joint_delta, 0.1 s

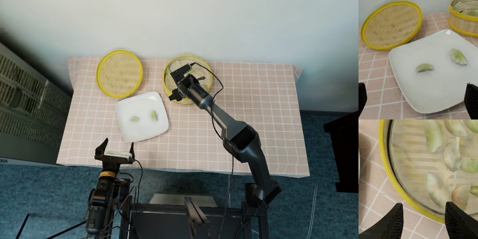R joints 42 131 -123 -11 67 13, 424 36 119, 34 8 -94, 50 -86 11, 42. L joints -4 -1 0 2 26 5, 172 290 138, 92 -2 -38, -8 -99 -15, 99. Camera 26 34 917, 32 1 -95, 4 -100 0

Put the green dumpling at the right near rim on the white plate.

R425484522502489374501
